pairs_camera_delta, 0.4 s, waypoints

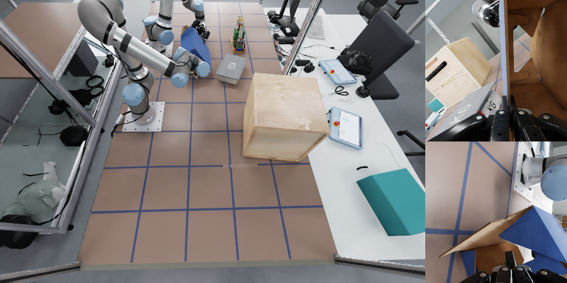R -133 -516 1212, -28 -44 85, -15 -86 -50, 0. L -69 -783 1428, 12 89 -44, -80 35 48, 4. Camera 993, 2 -49 -87

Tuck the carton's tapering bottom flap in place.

R: position x=-20 y=+24 z=+11 rotation rx=+0.0 ry=+1.6 rz=+2.9 | L: grip=-4
